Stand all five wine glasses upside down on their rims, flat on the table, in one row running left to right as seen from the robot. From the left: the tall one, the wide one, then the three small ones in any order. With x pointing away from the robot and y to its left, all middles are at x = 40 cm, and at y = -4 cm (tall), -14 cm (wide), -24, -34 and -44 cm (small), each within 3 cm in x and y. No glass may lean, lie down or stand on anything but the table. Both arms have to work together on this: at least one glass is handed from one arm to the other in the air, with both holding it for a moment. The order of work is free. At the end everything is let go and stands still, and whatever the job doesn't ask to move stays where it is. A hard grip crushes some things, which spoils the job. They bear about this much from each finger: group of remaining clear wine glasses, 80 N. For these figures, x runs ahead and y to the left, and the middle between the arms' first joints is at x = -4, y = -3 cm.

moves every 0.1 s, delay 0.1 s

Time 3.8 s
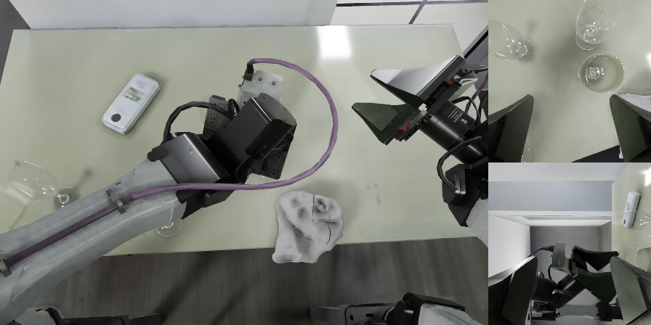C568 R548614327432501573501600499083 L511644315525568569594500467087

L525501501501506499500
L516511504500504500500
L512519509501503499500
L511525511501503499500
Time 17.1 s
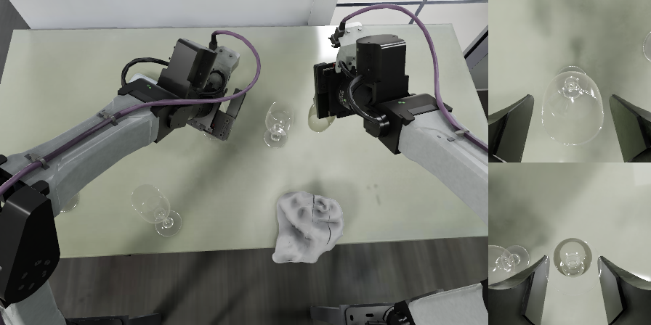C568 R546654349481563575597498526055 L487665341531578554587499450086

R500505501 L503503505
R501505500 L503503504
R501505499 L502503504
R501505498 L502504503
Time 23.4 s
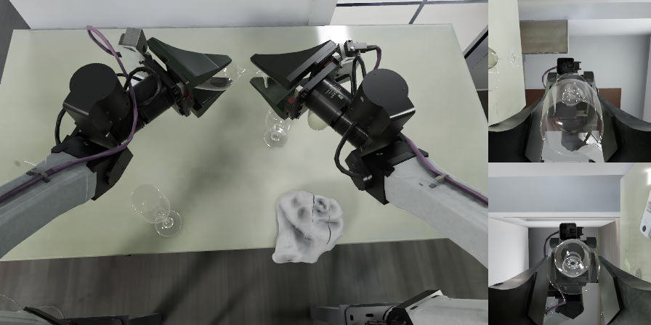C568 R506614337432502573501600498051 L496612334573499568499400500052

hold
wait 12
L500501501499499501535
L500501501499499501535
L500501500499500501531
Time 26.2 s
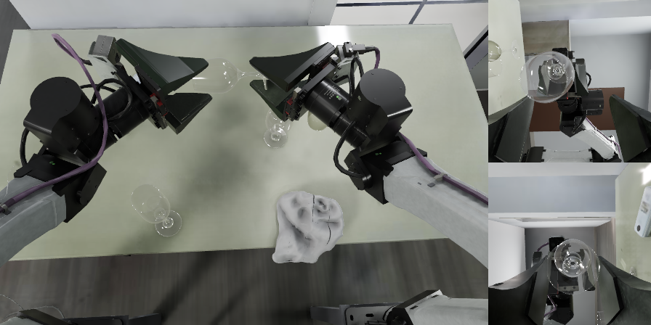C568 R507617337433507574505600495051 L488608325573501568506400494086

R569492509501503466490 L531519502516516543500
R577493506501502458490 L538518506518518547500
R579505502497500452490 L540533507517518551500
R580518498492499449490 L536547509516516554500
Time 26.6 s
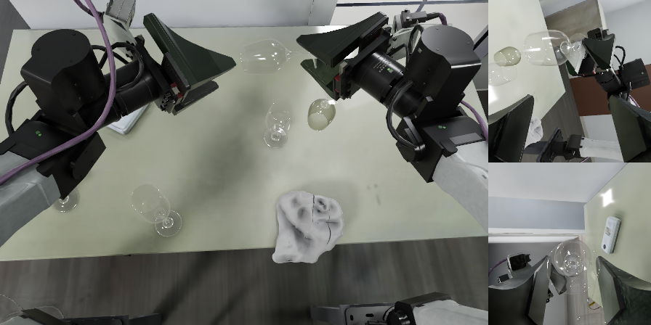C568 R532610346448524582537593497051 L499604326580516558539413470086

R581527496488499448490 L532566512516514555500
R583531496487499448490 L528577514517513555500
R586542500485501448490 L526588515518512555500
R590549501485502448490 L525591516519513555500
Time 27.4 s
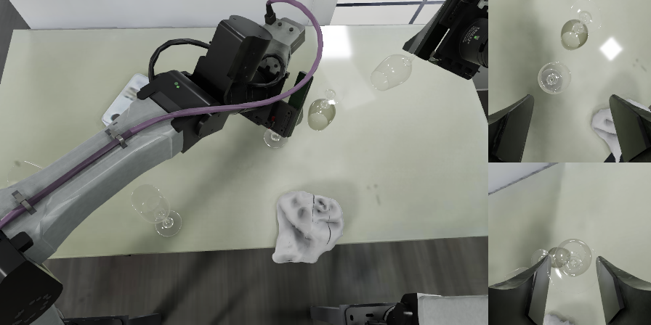C568 R583624351499562578596524482051 L521639330559563551573486433086

R549573506494500472490 L495523511506502515500
R533566509498499481490 L496516510504501510500
R520547511502498488490 L497516508501500507500
R515533511504499492490 L499517506500500506500
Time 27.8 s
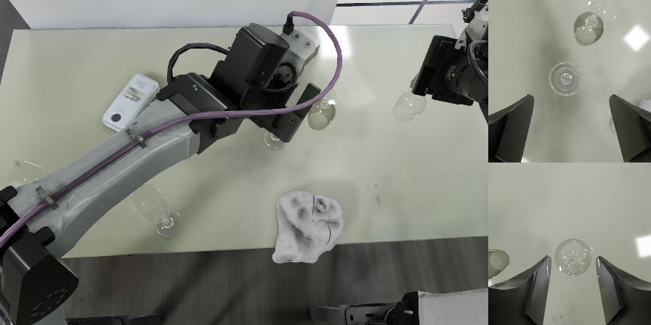C568 R593647349512568573598503481051 L519640332554565554573496432086

R512517511504499494490 L500517506500500505500
R511509508503499495490 L500517506500500505500
R510508505501499496490 L500516504499500504500
R509510502500500497490 L501510502
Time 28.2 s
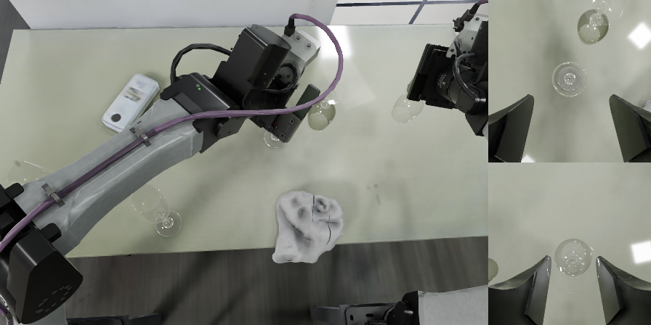C568 R594649352513563576598501482051 L519644333552567554573498432086

R508512500499500497490 L500503501
R508513499498500497490 L501498501
R507512499497500498490 L501498500
R505508500
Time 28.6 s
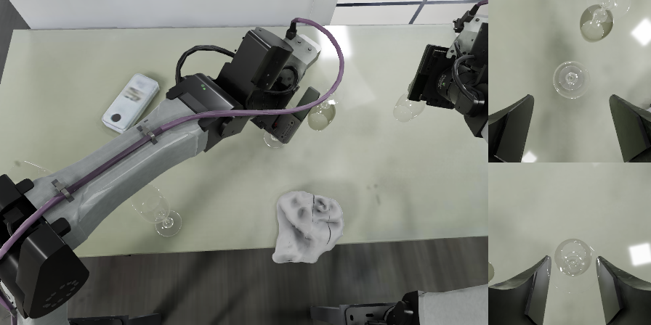C568 R596651352514564576598500482051 L519645333551567554573499432086

R502502500
hold
R499498500
hold
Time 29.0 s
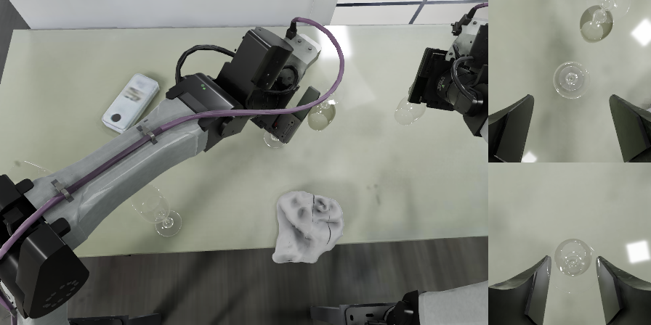C568 R596652352515565575598499482051 L519645333551567554573499432086

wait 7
R499501500 L502510502
R500505500 L505521505
R500509500 L507533507
R500512500 L509543510
R500514500 L509547510
R500514500 L510542510
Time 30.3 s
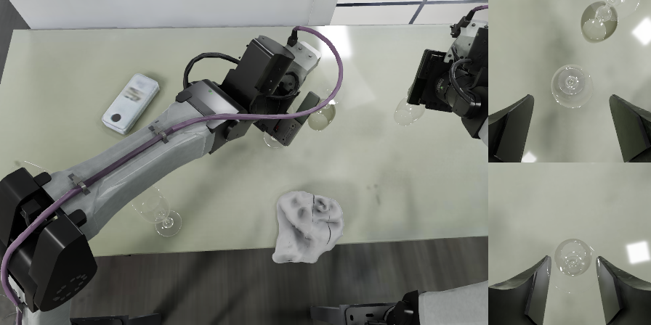C568 R596653352515564575598499482051 L521654335550569553573499432086

R500514501 L509532510
R500515501 L508525509502500498500
R500513501 L506517507502500498500
R500511500 L504514505
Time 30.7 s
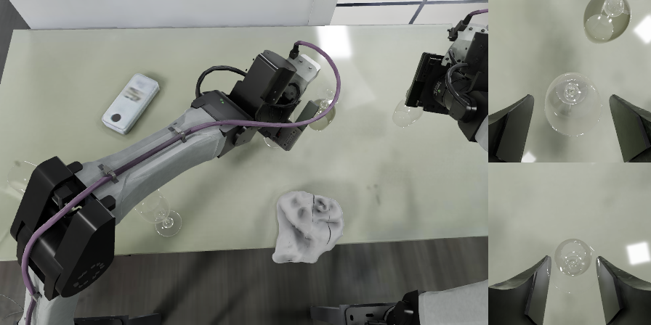C568 R596655352515564576598499482051 L523661337550568553573499432086

R500509500 L502512503
R500509500 L501511502
R500509499 L500512501
R499509499 L500512500
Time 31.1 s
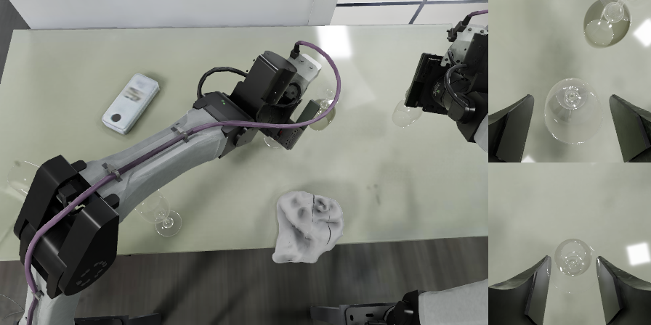C568 R596656352515563576598499482051 L523661338551567554573499432086

R499508499 L500513500
R500505500 L500513500
R500503499 L500511500
R499503499 L500506500
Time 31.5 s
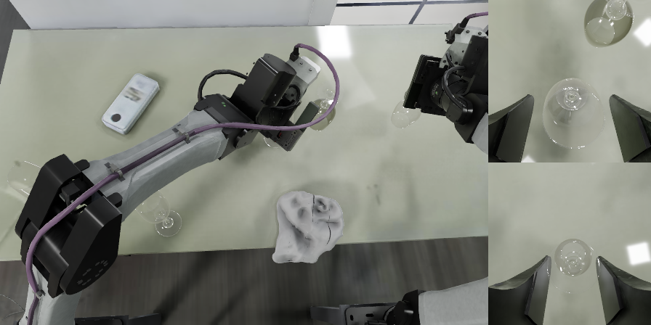C568 R596657352515563576598499482051 L523664337550568553573499432086

R499503498
R499503498 L501498501
R499503498 L500497501
R499503498
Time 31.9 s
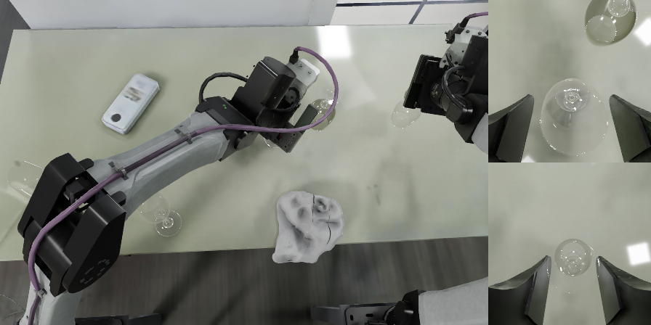C568 R596657352515563576598499482051 L523665338551567554573499432086

R499503498
R499503498
R499503498
R500503498
R500503498499500501532 L499499500500500500460
R500503498499500501532 L500499499500500500460
R499502498499499501528 L500499500500500500460
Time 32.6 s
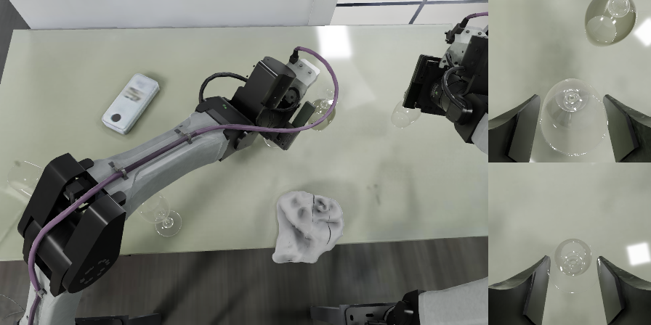C568 R596658352515564575598499482080 L523665338551567554573499432055

R500498500 L499499500500500500460
R500495501 L499499500500500500460
R500495501 L500499500500500500460
R500495501
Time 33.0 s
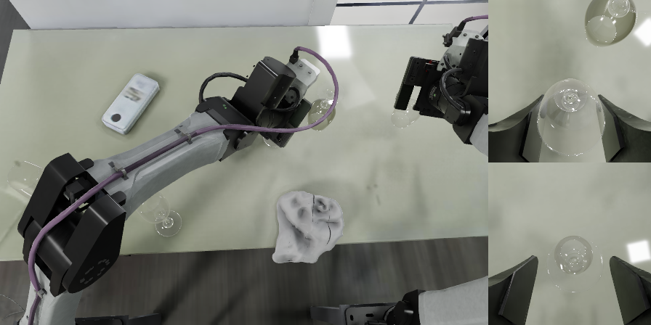C568 R597659351515565575598499481082 L523665338551567554573499432055

R500493499 L500496500
R499490497 L500492499
R497478488 L499476499
R495466479 L498459499499500498490
R484447474503499506500 L493437498497496490490
R474436472504498512500 L490416499495493481490
R455434476504497524500 L482400496492488468490
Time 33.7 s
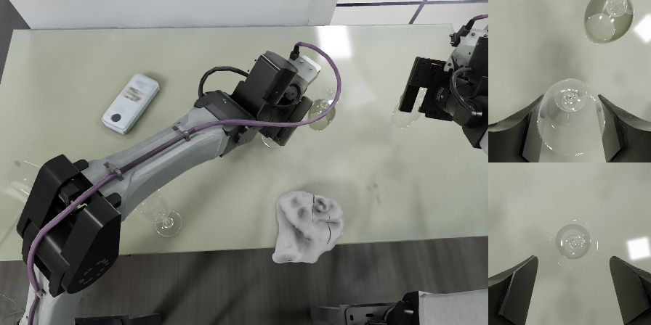C568 R594649345513565575598501482082 L522659336550569552575495434055

R438435481503495534500 L477389497489485458490
R424439481502494543500 L475391495487483452490
R415440479502492548500 L478400491485484449490
R410440478502492551500 L483420490484485447490
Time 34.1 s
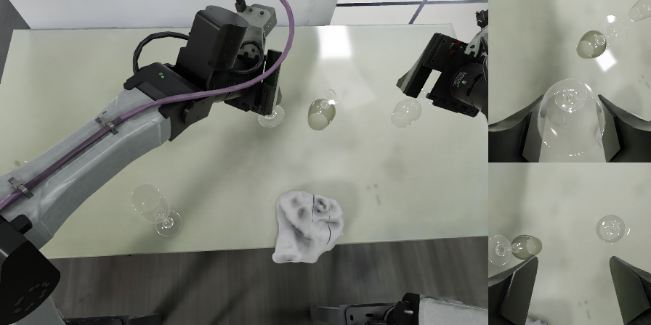C568 R578633342489563577593534485082 L511631337562553558579460453055

R410437478503492552500 L485432489484485446490
R410442480504492552500 L485445491485485445490
R412448481505492552500 L484449494488484444490
R415462483505492552500 L483449496491484443490
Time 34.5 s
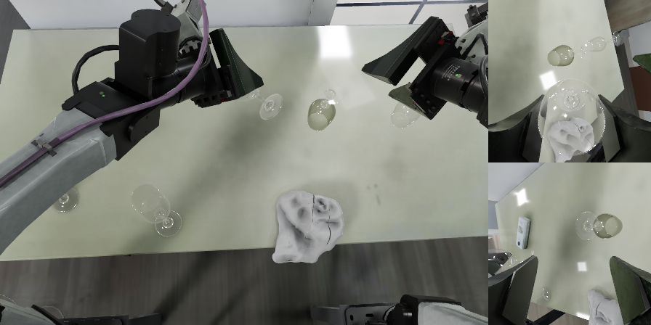C568 R553621336459550576567573489082 L504625335568537563560422482055

R418468486506492553500 L481447497493483443490
R423466489509494551500 L482442499496485447490
R428458491512495550500 L483439500499486451490
R440450498514497541500 L487439502504489463490
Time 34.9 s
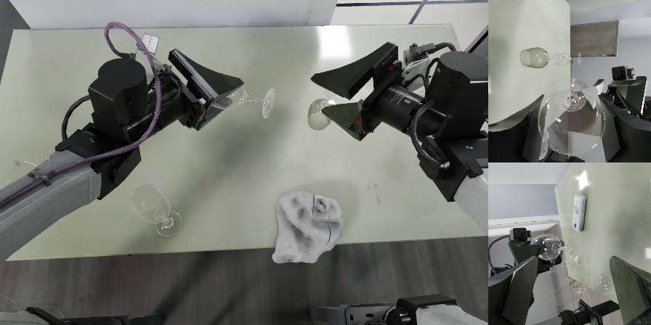C568 R528624330437529571529595487082 L498625333567520572523403506055

R453450506514499532500 L489444502506492473490
R462459515511502522500 L492449502508495482490
R465468517509503514500 L493456501509496487490
R469473517507504509500 L493463500508497490490
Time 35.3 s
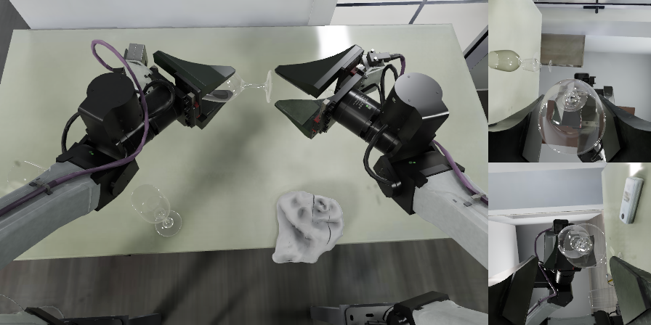C568 R513619332430512570508599491082 L497618334565510576506400508055

R474470518508504507500 L493468500508497492490
R484469514509504506500 L494469499508498493490
R491473510508504505500 L495472499507498495490
R495476506507503505500 L496481500505499496490
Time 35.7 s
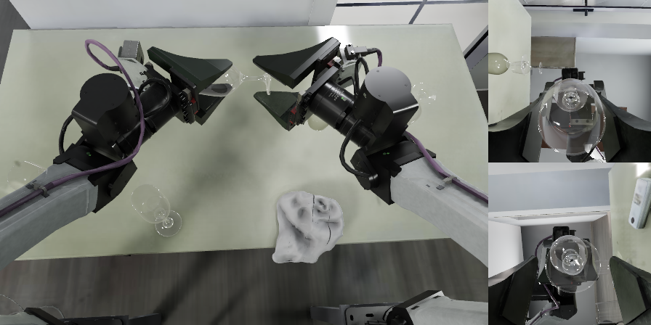C568 R507617335431509572506600493082 L496613334564503577501400503055

R495477504506502505500 L498491500
R496479504506502504500 L500497501
R496482503505502504500
R496482503505502504500
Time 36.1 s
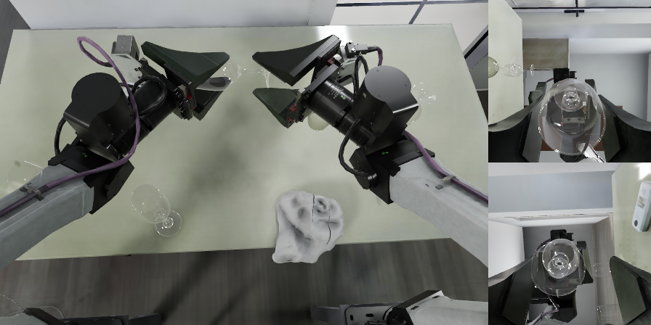C568 R507616336431507572504600494082 L495610334563500577499400501055

R497484503505501503500
R498487502504500502500 L501502500
R499492501 L501503500
R499497500 L501503500
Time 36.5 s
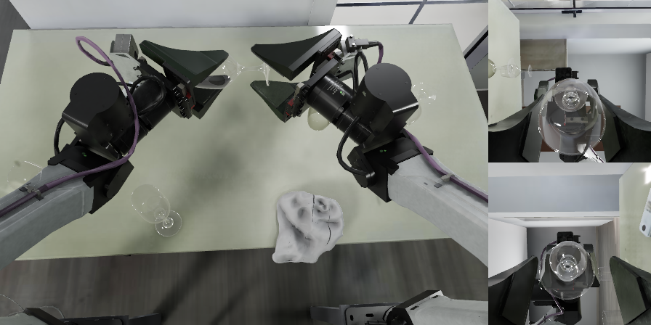C568 R506612337432502573502600498082 L495610334563499577498400500055

L501503500
L501503500
L501503500
L501503500
R500501499499500500460 L501503500
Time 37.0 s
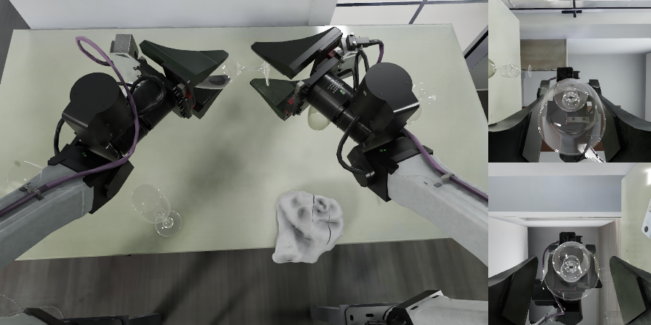C568 R506611337432502573501600499082 L495610334563499577498400500055

R500501499499500500460 L501503500
R500501499499500500460 L501503500
R500501499499500500460
R500501499499500500460 L501502500
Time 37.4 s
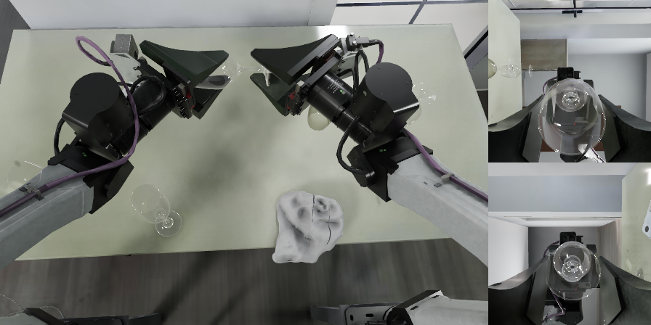C568 R506611337432502573501600499053 L495610334563499577499400500055

R500501499499500500460
hold
hold
L500502501
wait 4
L500501500500500501532
L500501500500500501532
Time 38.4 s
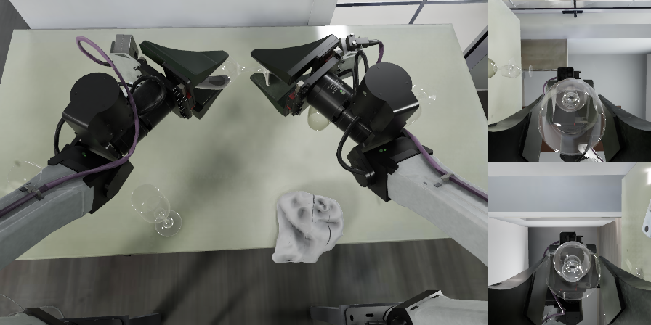C568 R506612337432502573501600498053 L495610334563500577499400501057

L500501500500500501529
R501499500
R502498501
R502497501
